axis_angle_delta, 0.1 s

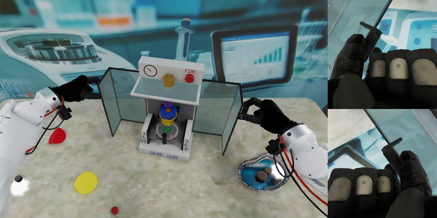R 547 -285 220, 47 81 -35, -87 50 -1, 15, tips -31 -112 210, -31 -149 208, -15 -109 143, -2 -110 132, 8 -111 124. L 649 211 218, 10 -94 -33, 99 10 1, 15, tips -20 115 207, -22 151 206, -10 112 139, 3 112 130, 13 114 120. Camera 74 -14 715, 70 0 -72, -1 -100 0

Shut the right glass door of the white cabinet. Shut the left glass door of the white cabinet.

right position: -2.2 1.1 0.0; rotation: 0.44 -0.28 -0.85 3.5; gripper: 0.0; thumb: 0.0 -0.1 0.0; index: 0.0 0.0 0.0
left position: -2.4 -0.2 0.0; rotation: -0.56 0.00 0.83 3.6; gripper: 0.0; thumb: 0.0 0.0 0.0; index: 0.0 0.0 0.0; little: 0.0 0.0 0.0
